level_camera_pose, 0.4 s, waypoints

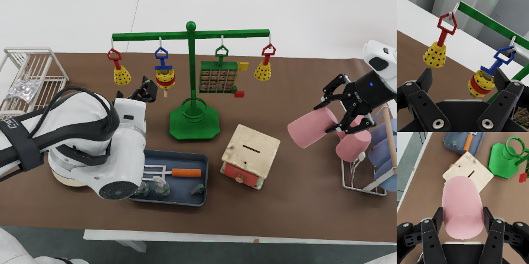R 318 551 376, -47 88 1, -26 -15 96, 64. L -185 553 492, -10 24 97, 88 -44 20, 87. Camera 856, 0 85 52, 100 0 0
R579638344453588501474485596064 L454638373490524597588456520087

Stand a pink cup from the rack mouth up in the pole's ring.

R544632349416553508495477597024 L463631362516551585563429531087
